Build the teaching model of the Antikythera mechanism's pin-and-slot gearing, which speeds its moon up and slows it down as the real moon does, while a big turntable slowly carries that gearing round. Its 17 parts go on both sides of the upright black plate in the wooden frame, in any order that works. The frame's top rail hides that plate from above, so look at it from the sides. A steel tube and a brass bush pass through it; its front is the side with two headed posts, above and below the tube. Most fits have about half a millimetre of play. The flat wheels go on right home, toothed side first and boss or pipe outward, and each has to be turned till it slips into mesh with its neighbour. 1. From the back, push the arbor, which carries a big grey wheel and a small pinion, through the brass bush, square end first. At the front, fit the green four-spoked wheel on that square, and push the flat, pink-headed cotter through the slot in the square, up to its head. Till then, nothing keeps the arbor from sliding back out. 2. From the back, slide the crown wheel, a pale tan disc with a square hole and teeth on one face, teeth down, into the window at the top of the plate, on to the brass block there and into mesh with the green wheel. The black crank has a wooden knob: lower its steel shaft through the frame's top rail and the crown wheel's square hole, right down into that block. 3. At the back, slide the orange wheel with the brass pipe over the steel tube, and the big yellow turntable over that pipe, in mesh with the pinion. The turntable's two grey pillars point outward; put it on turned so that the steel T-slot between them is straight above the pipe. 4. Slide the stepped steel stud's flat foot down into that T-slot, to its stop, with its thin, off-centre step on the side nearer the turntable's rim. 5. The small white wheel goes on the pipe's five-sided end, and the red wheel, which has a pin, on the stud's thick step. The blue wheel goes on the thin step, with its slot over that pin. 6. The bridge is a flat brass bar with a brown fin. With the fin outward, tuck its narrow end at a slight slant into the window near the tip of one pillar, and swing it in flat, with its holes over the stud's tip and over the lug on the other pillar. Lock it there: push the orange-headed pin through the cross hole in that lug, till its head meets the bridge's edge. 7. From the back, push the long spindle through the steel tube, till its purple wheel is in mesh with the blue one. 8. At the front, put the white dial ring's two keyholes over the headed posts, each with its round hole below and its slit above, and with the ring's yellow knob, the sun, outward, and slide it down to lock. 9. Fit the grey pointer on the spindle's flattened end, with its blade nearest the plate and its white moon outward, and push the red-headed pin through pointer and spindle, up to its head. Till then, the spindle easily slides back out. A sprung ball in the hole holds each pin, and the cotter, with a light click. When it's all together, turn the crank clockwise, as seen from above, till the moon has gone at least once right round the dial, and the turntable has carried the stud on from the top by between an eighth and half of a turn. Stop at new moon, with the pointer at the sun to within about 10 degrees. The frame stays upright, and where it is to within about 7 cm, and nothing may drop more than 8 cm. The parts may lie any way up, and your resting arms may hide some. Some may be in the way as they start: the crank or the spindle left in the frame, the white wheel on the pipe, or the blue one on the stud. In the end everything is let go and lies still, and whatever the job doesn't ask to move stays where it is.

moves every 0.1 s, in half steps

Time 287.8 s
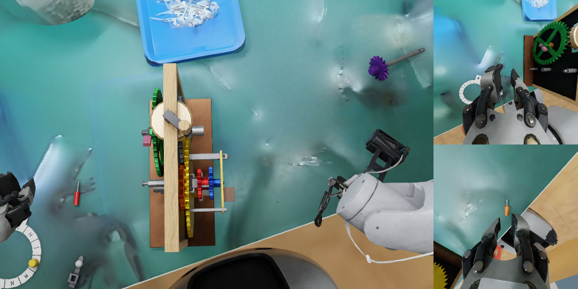C580 R572730268515596522582500443023e634637245 L425683268517576563597476503016e394599160

R504502501
R503500503
R504502501
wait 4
R504512501501502498500
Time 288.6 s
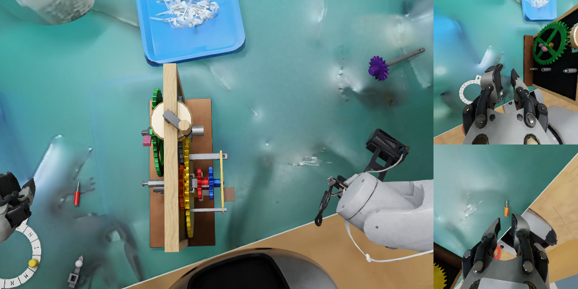C580 R572730269516596522582500443023e634637247 L425683268517576563597476503016e394599160

R504522501501504498500
R502526499498506499500
R501518496
R501514498e491494518
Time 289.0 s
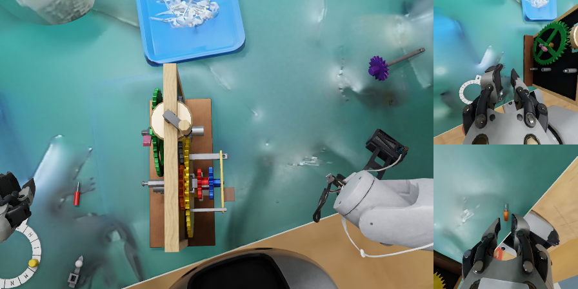C580 R573734269517596521580499440023e633638247 L425683268517576563597476503016e394599160

R499514498500502500500e491494520
R501512502
R499512504
R499514502500502500500
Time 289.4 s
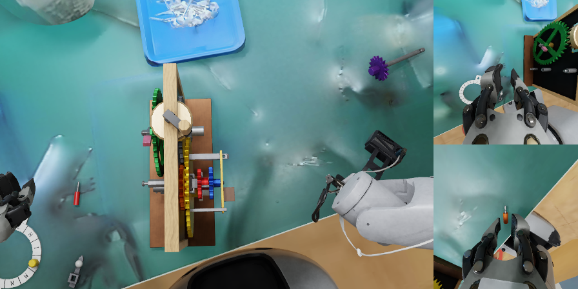C580 R573737270517596521580499439023e631637250 L425683268517576563597476503016e394599160

R498508499
R499506498e494494515
R499506496e493492517
hold
